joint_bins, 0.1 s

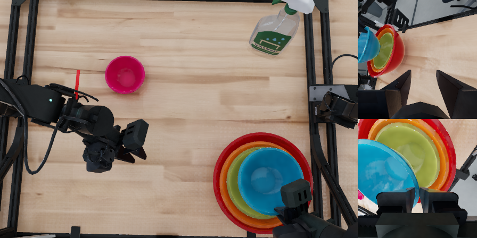R joints 67 106 95 -84 26 50, -270 -268 176, 24 37 -90, -91 -25 -34, 7. L joints -16 84 55 -12 13 66, -150 69 175, -42 -64 -64, -20 76 -62, 36. Camera -193 -28 929, 18 0 -98, 2 -100 1

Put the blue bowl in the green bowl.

127 125 114 141 126 128 0 128 128 128 128 128 128 115
